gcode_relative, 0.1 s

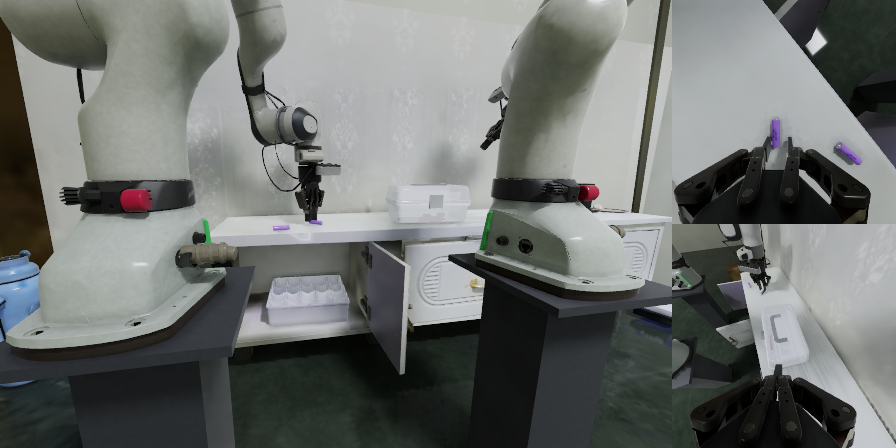R 427 -552 588, 19 59 -79, 95 -31 0, 0. L 479 36 352, -3 -1 -100, -77 64 2, 30. Camera -405 121 498, 96 -19 -19, -19 -98 0

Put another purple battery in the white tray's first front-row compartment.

T1 G91 G1 X0.0 Y0.0 Z0.0 A0.0 B0.0 C0.0 S0.0
T2 G91 G1 X-0.7 Y-0.5 Z0.3 A0.0 B0.0 C0.0 S30.3
